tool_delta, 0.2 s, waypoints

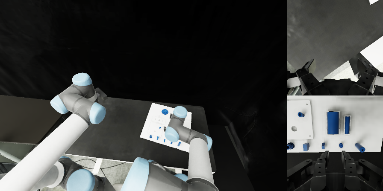R 223 856 440, 0 100 0, 95 0 -30, 27. L -273 657 472, 0 100 3, 71 2 -70, 85. Camera 964, 2 71 70, 100 -3 0

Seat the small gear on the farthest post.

R500420504500500500501 L500500500
